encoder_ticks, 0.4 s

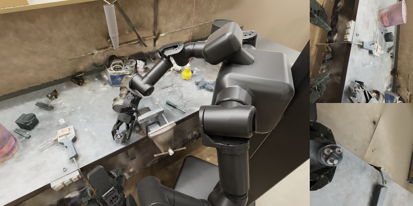R joints -82 -4 115 -63 -73 12 21, 473 202 15, 4 71 -71, 100 -6 0, 49. L joints 18 21 45 -131 -3 54 -69, 378 443 137, 75 -31 -59, -38 -93 1, 95. Camera 56 591 826, 31 -65 -70, -90 -43 -1
1115,2005,3358,1327,1217,2185,2286,49,2251,2288,2562,559,2010,2667,1263,95

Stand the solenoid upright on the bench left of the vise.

1117,2005,3355,1329,1217,2185,2287,36,2251,2288,2562,559,2010,2667,1263,95
